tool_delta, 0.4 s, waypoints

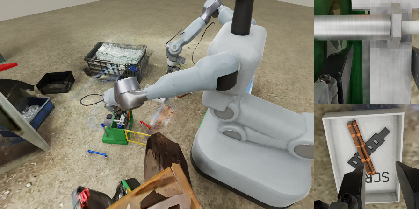R 85 852 1135, -15 99 6, -38 0 -92, 28. L -252 920 785, 2 94 35, 100 1 -9, 45. Camera 1090, 0 71 70, 100 0 0

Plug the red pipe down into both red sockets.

R500500500500500500499 L493505491499499499499
